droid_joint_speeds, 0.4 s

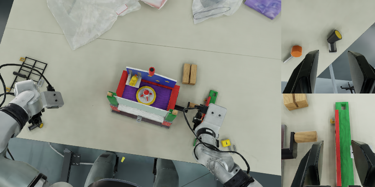R joints -31 -72 39 -31 105 14 -61, 300 -200 58, 70 -12 -70, -17 -98 -1, 35. L joints -108 84 -128 1 -31 44 -67, 196 332 58, -30 17 -94, -82 -55 17, 36. Camera 141 -16 837, 24 4 -97, 17 -98 0

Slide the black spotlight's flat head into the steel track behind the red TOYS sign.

[0.00, 0.00, 0.00, 0.00, 0.00, 0.00, 0.01, 0.57, 0.12, -0.08, 0.00, 0.14, -0.05, 0.06, -0.02, 0.57]
